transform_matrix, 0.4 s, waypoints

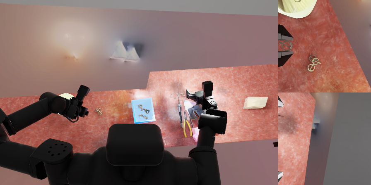R 470 -329 139, 80 21 -57, 27 -96 2, 107. L 308 303 88, 17 -5 -98, -33 -94 -1, 21. Camera 1 -10 1259, 35 0 -94, 4 -100 1
right matrix: 0.541 0.270 0.796 0.470 0.170 -0.963 0.212 -0.329 0.823 0.020 -0.567 0.139; gripper: 0.107
left matrix: 0.928 -0.331 0.171 0.308 -0.327 -0.944 -0.052 0.303 0.179 -0.008 -0.984 0.088; gripper: 0.021

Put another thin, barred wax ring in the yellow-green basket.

left matrix: 0.960 -0.185 0.212 0.336 -0.190 -0.982 0.003 0.411 0.207 -0.043 -0.977 0.101; gripper: 0.011
